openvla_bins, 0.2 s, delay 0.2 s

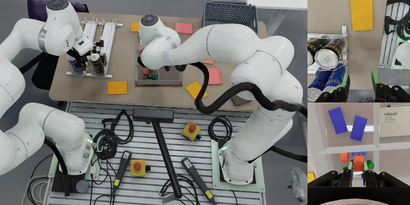R -13 -171 1198, 0 42 91, 100 5 -2, 19. L -311 -170 1054, -1 41 91, 5 91 -41, 46. Camera 1082, 1 -41 -91

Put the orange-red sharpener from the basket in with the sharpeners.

128 128 128 128 128 128 20 128 128 128 128 128 128 133
